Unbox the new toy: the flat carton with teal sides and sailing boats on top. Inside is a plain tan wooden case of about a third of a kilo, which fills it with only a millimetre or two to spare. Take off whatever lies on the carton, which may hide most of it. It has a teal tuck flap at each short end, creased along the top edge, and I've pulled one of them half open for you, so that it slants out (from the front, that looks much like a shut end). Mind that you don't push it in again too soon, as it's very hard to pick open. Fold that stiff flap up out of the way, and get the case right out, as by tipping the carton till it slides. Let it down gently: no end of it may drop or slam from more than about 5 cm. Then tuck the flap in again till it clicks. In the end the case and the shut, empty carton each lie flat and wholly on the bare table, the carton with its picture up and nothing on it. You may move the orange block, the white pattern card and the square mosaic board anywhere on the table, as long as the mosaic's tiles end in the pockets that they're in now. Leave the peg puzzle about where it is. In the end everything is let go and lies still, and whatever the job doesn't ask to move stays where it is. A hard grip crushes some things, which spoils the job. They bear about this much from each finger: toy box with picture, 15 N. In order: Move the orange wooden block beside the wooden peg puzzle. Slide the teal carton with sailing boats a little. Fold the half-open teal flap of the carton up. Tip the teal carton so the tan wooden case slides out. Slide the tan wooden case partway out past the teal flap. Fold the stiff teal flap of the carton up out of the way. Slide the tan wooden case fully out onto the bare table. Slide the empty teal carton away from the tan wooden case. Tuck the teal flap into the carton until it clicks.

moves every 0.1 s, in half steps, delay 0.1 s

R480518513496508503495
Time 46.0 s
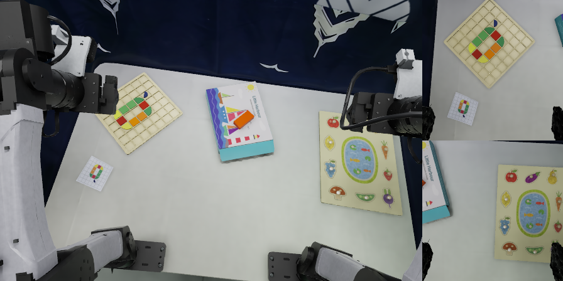C565 R581619318505588548599500490094 L443618329503588548600501492094

R461536525493516505495
R444550538489522506500
R466536535495524505500
R473536538496530503494
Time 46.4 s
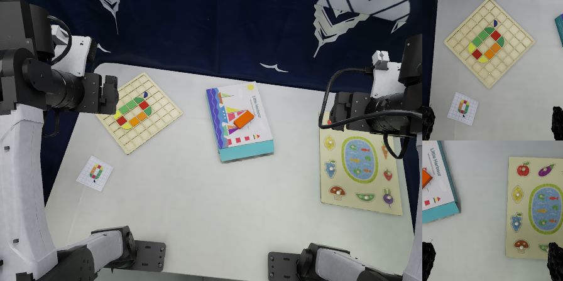C565 R572626321503591541599502488090 L443618329503588548600501492094

R469538538496534503494
R455546544493534505500
R469538536495528505500
R470538536494530503495
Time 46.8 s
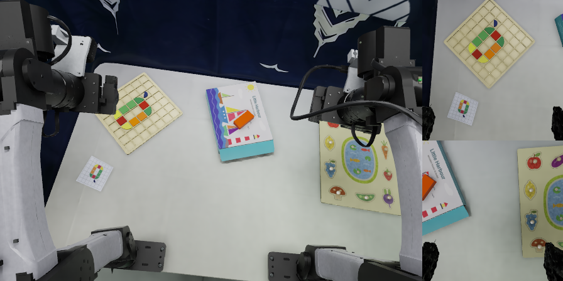C565 R565633326505593535597504476084 L443618329503588548600501492094

R465540537494532503495
R449548543492532503500
R464536535496528503500
R468534534496530503494
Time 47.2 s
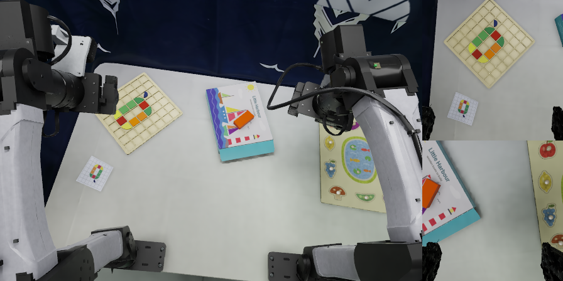C565 R558641331507596528594503465080 L443618329503588548600501492094

R465532537499532504494
R449544545495532505500
R461528539496524503500
R461524541499526504495
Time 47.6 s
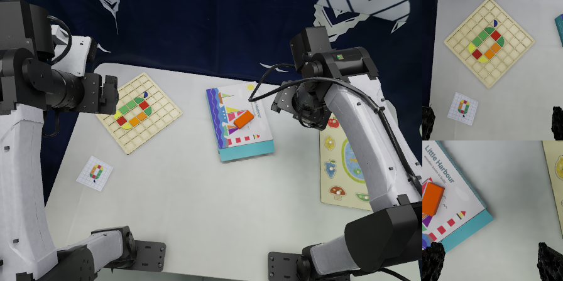C565 R551649335508597521589503455075 L443618329503588548600501492094

R459522542499530504495
R445534546497530504500
R458530536496524503500
R458532532494526503494
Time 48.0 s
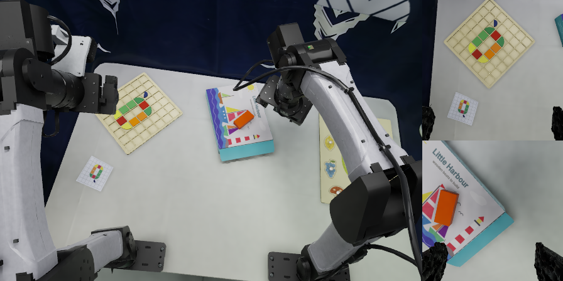C565 R543655341508598517583503445070 L443618329503588548600501492094

R456530536495528505494
R443538542493530505500
R457534524490522503500
R458542520488522504495
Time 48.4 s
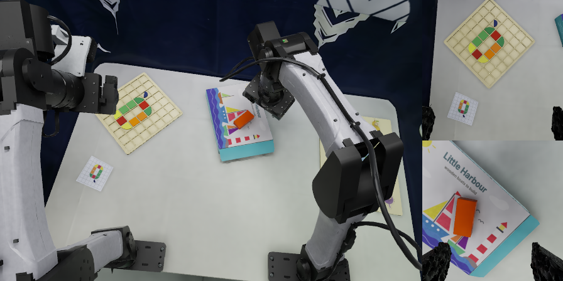C565 R536661348508599514577503436065 L443618329503588548600501492094

R460544517489524506495
R454550520489524506500
R463544507489518506500
R474540501490512503500
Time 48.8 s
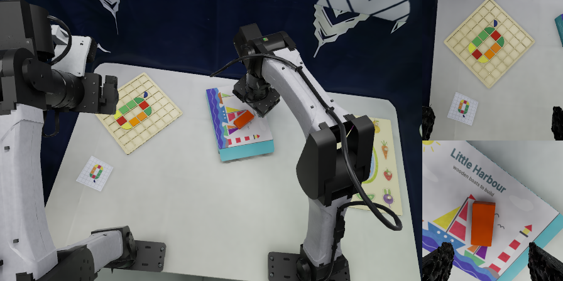C565 R531669351508599509570501429060 L443618329503588548600501492094

R484534502495510505500
R486534504496508503500
R488540502496506503500
R491544495492504501500
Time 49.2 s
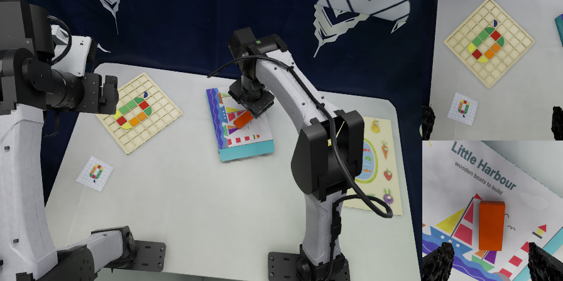C565 R529672353506599510567503426060 L443618329503588548600501492094

R491542491492502501500
R491538493492502499500
R491536491492502499500
R491536491492502499500
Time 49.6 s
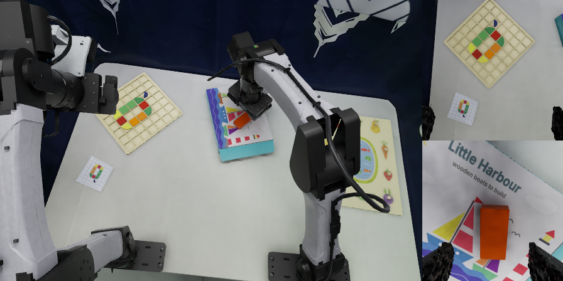C565 R529676353506599510567503426060 L443618329503588548600501492094

R492536489492502499500
R494530489492502499500
R494524489492502499500
R494520489492502499500
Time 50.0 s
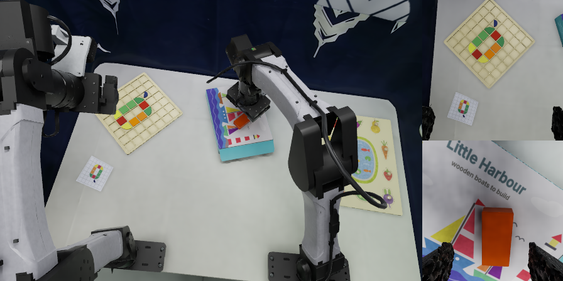C565 R528678353506599510567503425060 L443618329503588548600501492094

R496518486492502499500
R496518486492500499500
R496518486492500499500
R496518486492500499500
R498512488494500499500
